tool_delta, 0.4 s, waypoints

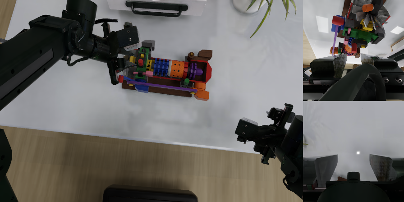R 331 621 90, 14 83 55, -20 56 -80, 58. L -58 565 261, 63 77 12, -18 0 98, 32. Camera 773, 0 97 24, 100 0 0

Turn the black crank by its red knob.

R500500500500500500501 L501503535499500500501
